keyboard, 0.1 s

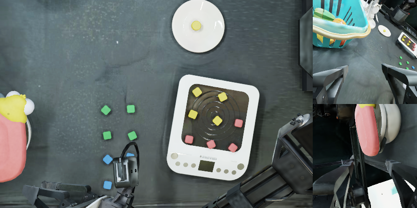R -101 783 -140, -83 34 44, 35 93 -8, 53. L -217 763 160, 84 53 14, 41 -44 -80, 62. Camera 884, 11 99 0, 99 -11 0

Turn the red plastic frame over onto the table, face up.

R> a1 x1
